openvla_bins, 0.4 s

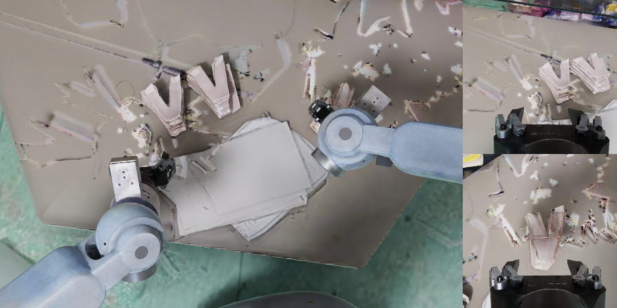R 208 -65 1149, 9 -14 99, 77 64 1, 76. L -163 4 1063, -7 -39 92, 99 -11 3, 71. Camera 1208, 0 -26 -97

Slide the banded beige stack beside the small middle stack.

132 123 171 128 128 128 186 128 128 128 128 128 128 177
